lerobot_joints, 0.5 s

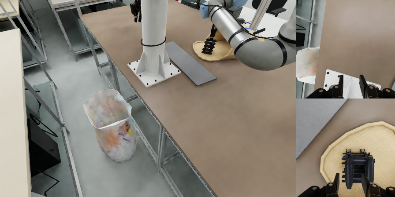R joints 31 -45 97 -101 110 -57, 409 -63 128, 0 0 -100, 82 58 1, 43. L joints 10 -96 -152 -70 -94 162, 5 236 237, -26 0 -97, 95 17 -25, 33. Camera -474 -682 634, 34 57 -75, 85 -52 -2
{"right_j1.pos": 31.4, "right_j2.pos": -45.1, "right_j3.pos": 97.3, "right_j4.pos": -100.9, "right_j5.pos": 110.0, "right_j6.pos": -56.9, "right_grip.pos": 49, "left_j1.pos": 10.5, "left_j2.pos": -95.5, "left_j3.pos": -152.1, "left_j4.pos": -69.6, "left_j5.pos": -93.8, "left_j6.pos": 162.2, "left_grip.pos": 37}

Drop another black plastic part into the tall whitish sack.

{"right_j1.pos": 30.7, "right_j2.pos": -45.8, "right_j3.pos": 94.4, "right_j4.pos": -97.5, "right_j5.pos": 109.5, "right_j6.pos": -56.5, "right_grip.pos": 37, "left_j1.pos": 10.5, "left_j2.pos": -95.5, "left_j3.pos": -152.1, "left_j4.pos": -69.6, "left_j5.pos": -93.8, "left_j6.pos": 162.2, "left_grip.pos": 37}
